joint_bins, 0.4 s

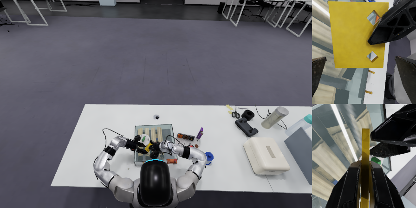R joints -63 -49 53 -31 -13 11 63, 257 24 152, 26 55 -79, 28 74 61, 7. L joints -54 60 -47 6 -69 53 -60, 259 57 136, -12 -87 -47, -76 -22 61, 79. Camera -108 13 1027, 65 -3 -76, -3 -100 2

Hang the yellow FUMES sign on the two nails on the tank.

128 128 128 128 128 128 128 0 122 138 125 137 137 125 105 235
